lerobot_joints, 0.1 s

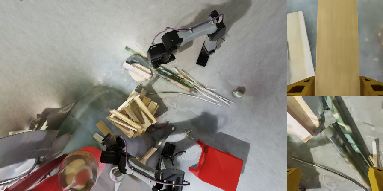R joints 45 112 110 -86 1 84, 263 -134 174, 3 2 -100, -62 -78 -4, 78. L joints 12 89 47 -17 20 32, 357 420 60, 53 -23 -81, -42 -91 -2, 45. Camera 233 219 1007, 6 -15 -99, -92 -39 0
{"right_j1.pos": 45.4, "right_j2.pos": 112.1, "right_j3.pos": 109.7, "right_j4.pos": -85.6, "right_j5.pos": 0.5, "right_j6.pos": 84.0, "right_grip.pos": 84, "left_j1.pos": 11.8, "left_j2.pos": 89.3, "left_j3.pos": 46.6, "left_j4.pos": -17.0, "left_j5.pos": 19.8, "left_j6.pos": 31.9, "left_grip.pos": 49}

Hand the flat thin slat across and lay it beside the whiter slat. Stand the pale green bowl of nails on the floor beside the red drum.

{"right_j1.pos": 44.9, "right_j2.pos": 111.4, "right_j3.pos": 110.1, "right_j4.pos": -86.0, "right_j5.pos": 0.0, "right_j6.pos": 87.5, "right_grip.pos": 86, "left_j1.pos": 9.3, "left_j2.pos": 94.4, "left_j3.pos": 43.8, "left_j4.pos": -9.0, "left_j5.pos": 18.9, "left_j6.pos": 28.0, "left_grip.pos": 0}
